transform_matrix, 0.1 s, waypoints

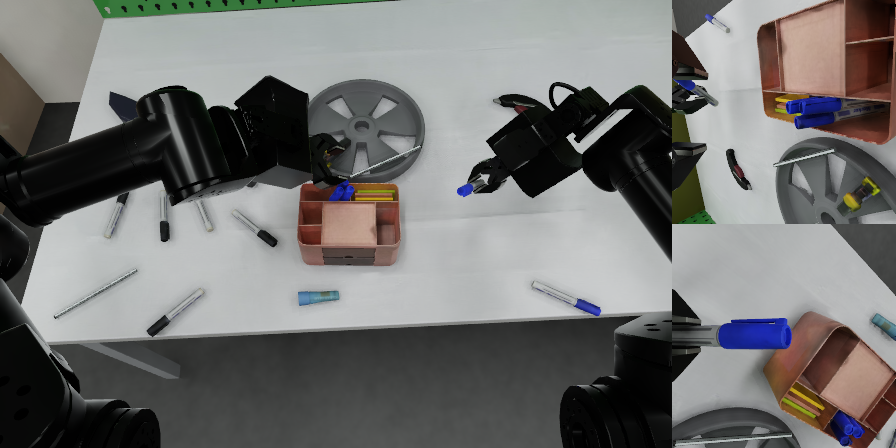R 437 -247 146, -4 52 -85, 82 50 27, 14. L 429 12 237, 20 -68 -70, 97 5 23, 46. Camera -1 -1 857, 46 2 -89, -3 -100 -4
right matrix: -0.566 0.824 -0.038 0.437 0.693 0.501 0.518 -0.247 0.446 0.267 -0.854 0.146; gripper: 0.014
left matrix: 0.119 0.972 0.203 0.429 0.728 0.054 -0.684 0.012 -0.676 0.230 -0.701 0.237; gripper: 0.046

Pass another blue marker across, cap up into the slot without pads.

right matrix: -0.417 0.907 -0.055 0.450 0.635 0.335 0.696 -0.147 0.650 0.256 -0.716 0.166; gripper: 0.000
left matrix: 0.207 0.955 0.211 0.428 0.676 0.016 -0.736 -0.008 -0.707 0.296 -0.643 0.247
